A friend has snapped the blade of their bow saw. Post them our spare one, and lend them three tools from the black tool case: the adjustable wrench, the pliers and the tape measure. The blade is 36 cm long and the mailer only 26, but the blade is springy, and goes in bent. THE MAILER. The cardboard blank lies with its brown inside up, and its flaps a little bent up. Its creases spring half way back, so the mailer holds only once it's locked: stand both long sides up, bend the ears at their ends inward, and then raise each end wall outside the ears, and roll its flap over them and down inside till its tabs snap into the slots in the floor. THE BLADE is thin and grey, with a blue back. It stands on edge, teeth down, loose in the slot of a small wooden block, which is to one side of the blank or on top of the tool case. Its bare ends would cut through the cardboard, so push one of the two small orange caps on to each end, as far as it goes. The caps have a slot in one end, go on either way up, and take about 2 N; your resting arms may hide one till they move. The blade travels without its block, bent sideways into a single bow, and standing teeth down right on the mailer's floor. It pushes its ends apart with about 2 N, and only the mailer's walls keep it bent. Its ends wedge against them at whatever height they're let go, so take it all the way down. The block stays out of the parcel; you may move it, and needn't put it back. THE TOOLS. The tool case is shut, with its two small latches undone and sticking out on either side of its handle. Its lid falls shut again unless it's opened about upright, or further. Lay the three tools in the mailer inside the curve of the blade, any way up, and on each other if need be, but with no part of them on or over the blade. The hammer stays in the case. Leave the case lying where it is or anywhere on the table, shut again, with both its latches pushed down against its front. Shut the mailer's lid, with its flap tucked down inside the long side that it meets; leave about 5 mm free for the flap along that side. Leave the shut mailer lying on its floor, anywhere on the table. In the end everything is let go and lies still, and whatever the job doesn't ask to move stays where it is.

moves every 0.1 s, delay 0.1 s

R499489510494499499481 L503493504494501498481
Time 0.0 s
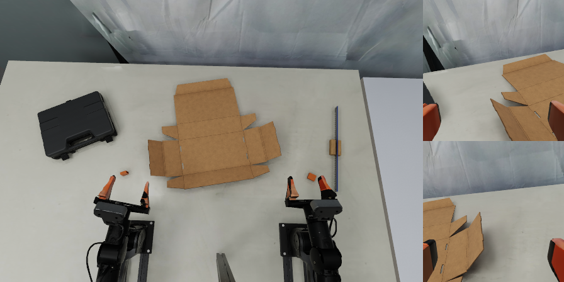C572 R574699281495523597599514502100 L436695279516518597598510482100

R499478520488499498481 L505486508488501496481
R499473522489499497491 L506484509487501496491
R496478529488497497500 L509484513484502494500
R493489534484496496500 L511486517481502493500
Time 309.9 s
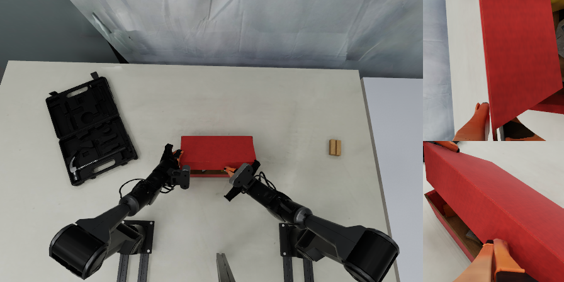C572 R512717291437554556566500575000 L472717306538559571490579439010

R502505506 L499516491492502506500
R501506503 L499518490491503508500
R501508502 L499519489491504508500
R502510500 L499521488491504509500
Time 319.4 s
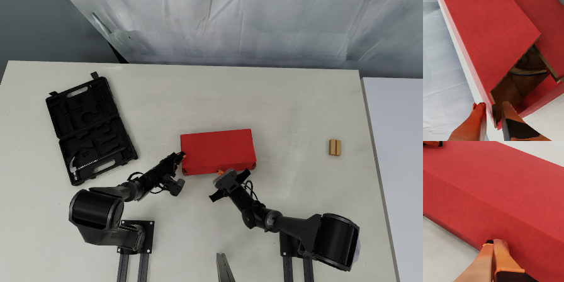C572 R504728290458562567582494557000 L473724306559547566462588472014

R488497500501503498500
R491496503 L500498500
R492495506 L500496501
R492494508 L500495501
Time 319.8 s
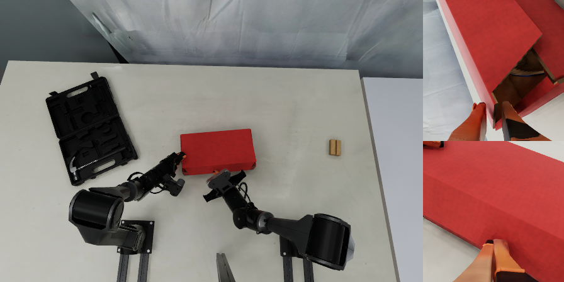C572 R502728290462563567584493554000 L473724306559547566461588471014

R494494509 L500495501
R495495509 L500496501
R495495509 L500497501
R496496507 L500497501
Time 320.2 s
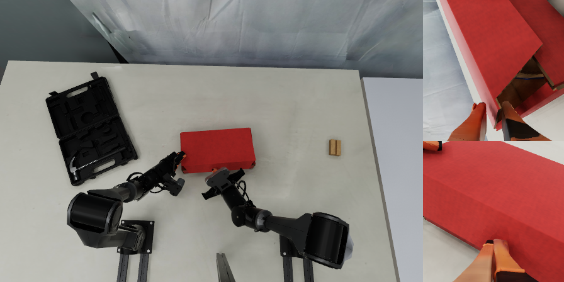C572 R501728292462563568584493554000 L473723306559548565461588471014

R496496505 L499497501
R496496503 L499498501
R496496503 L500498500
R496496503 L500498500
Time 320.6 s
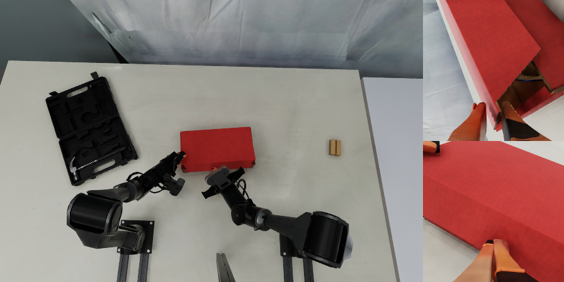C572 R501728293462563568584492554000 L473723306559548565461588471014

R496496503 L500498501
R496496503 L499498501
R496496503 L499498501
R497497502
R497497501 L500498500
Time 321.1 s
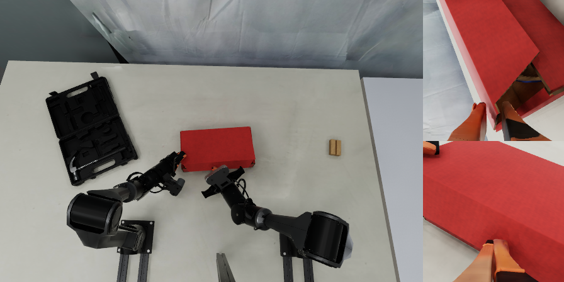C572 R501727294462562568584492554000 L473723306559547565461588471014

R497497501 L500498500
R497497501
R497497501 L499498501
R497498501 L499498501
R497497501
R497497501
R497497501
R497497501
R497497501
R497498501
R497498500
R498499500
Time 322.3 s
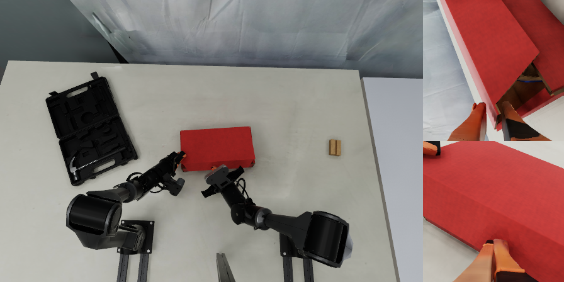C572 R501727294461562568583492554000 L473723306559547565461588471014

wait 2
L493499498
L485497497
L480496495
L480497492
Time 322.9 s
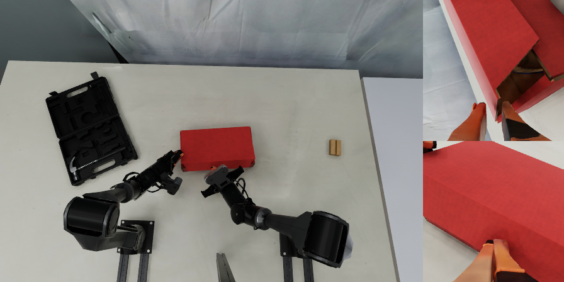C572 R500727294461562568583492555000 L469721307558547567461588472014

L481504489494495500500
L482510488489489501500
L481514493485484502500
L479516499483481502500
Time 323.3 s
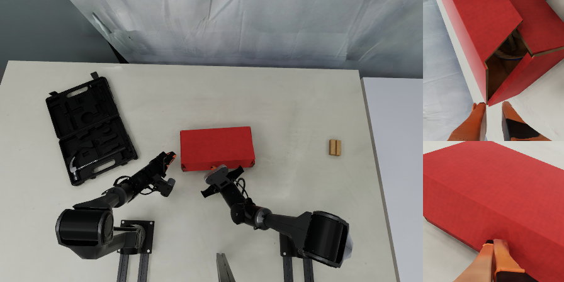C572 R500727294461562568583492555000 L463722305551553568463585462014

L481515508483480501500
L483513514484479501500
L486508523485479500495
L488506528485479499495
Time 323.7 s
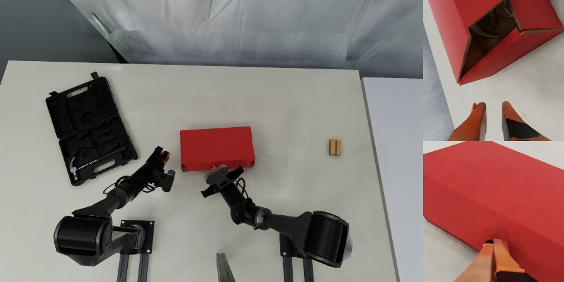C572 R500727294461562568583492555000 L457726309535566567472575441012

L492504533485479498495
L496506535485479498495
L501506536485478497495
L505505537485478497500
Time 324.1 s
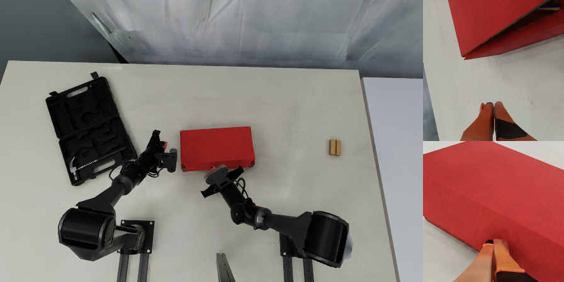C572 R500727294461562568583492555000 L455726322520575563489566426000

L511504537485478496500
L515505536485479495500
L511506521489485496500
L514506519490485496506
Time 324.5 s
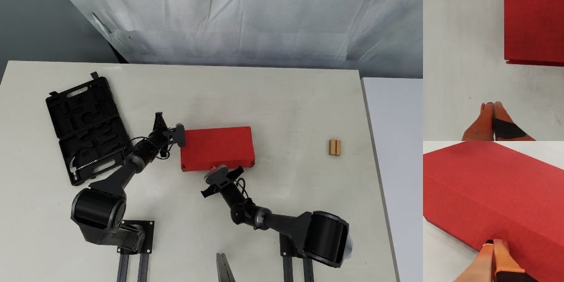C572 R500727294461562568583492555000 L458725335510582556511555417000

L520506523489485496500
L528506526487482495500
L532506524485481494500
L535508518484481493500
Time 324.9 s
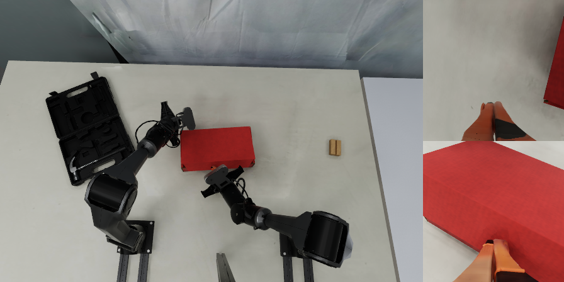C572 R500727294461562568583492555000 L465726343505587549526547415000

L537509513484481493500
L539510506483481493500
L540510501483482493500
L539509494482483493500
